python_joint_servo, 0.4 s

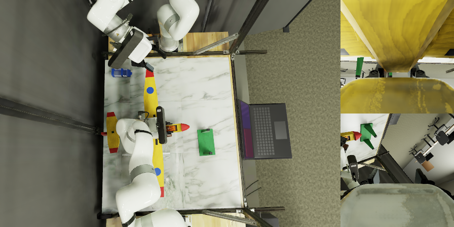R joints -56 -33 -51 58 108 297, 49 -219 453, -74 48 -47, -67 -41 62, 73. L joints 21 26 -76 -46 73 130, 12 10 129, -71 -4 -70, 6 -100 -1, 37. Camera 16 134 1284, -1 -17 -98, -100 3 0
right.servo_j([-0.975, -0.581, -0.898, 1.018, 1.884, 5.185])
right.gripper.move(0.073)
left.servo_j([0.359, 0.453, -1.329, -0.808, 1.278, 2.273])
left.gripper.move(0.037)

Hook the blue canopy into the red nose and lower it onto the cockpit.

right.gripper.move(0.074)
left.servo_j([0.418, 0.440, -1.394, -0.765, 1.368, 2.249])
